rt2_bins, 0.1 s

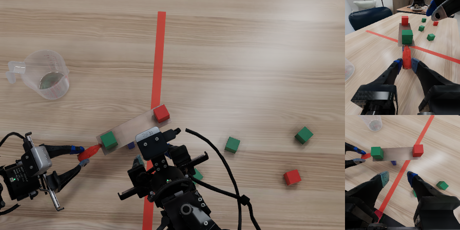R 244 -11 119, 61 35 -71, 50 -87 0, 40. L 242 127 67, 50 -82 -28, -86 -52 -3, 19. Camera 56 -65 908, 32 2 -95, 7 -100 0

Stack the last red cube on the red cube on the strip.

0 127 114 124 127 128 127 143 128 128 128 128 128 128 255
